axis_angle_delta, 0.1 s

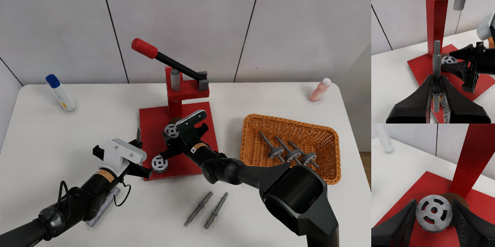R 419 35 104, 72 52 -46, 59 -81 0, 48. L 334 129 187, 80 -41 -43, -44 -90 4, 10. Camera 6 5 927, 47 -1 -88, -2 -100 0

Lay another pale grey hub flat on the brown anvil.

right position: 3.0 -1.4 -0.2; rotation: 0.86 0.30 0.41 0.3; gripper: 0.5
left position: 0.6 -0.4 -0.4; rotation: -0.21 -0.83 -0.51 1.1; gripper: 0.0
